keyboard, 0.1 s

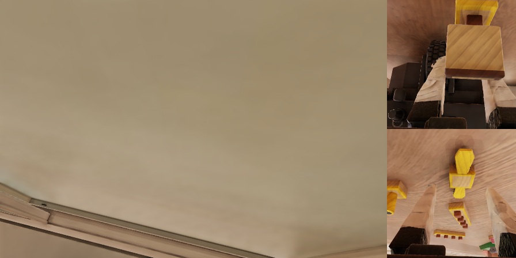R -611 899 640, 22 94 -26, 77 0 64, 50. L -43 803 536, 8 86 51, -98 -1 17, 31. Camera 952, 0 89 46, 100 0 0

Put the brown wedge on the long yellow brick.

R> x1 L> d1 f2 s1 x31
